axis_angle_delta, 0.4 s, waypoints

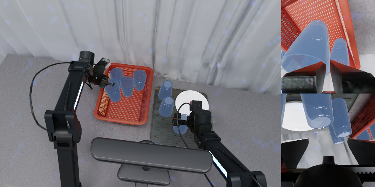R 407 -169 174, 71 21 -67, -11 98 18, 81. L 523 222 204, 34 -33 -88, 41 89 -17, 7. Camera 2 22 1048, 49 3 -87, 10 -100 2

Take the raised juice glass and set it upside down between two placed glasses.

right position: 0.0 2.2 3.7; rotation: 1.00 0.06 -0.05 25.6; gripper: 8.3
left position: -3.1 -6.2 2.2; rotation: -0.96 0.20 0.21 28.7; gripper: 0.0
